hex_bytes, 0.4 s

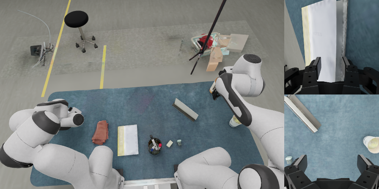R 443 858 492, 0 100 0, 100 0 9, 81. L -600 1152 479, -64 71 27, 66 70 -28, 35. Camera 1192, -2 85 52, 100 2 0

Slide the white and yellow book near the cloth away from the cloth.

8008008008008008000BA7FC78D83D8028097FD980
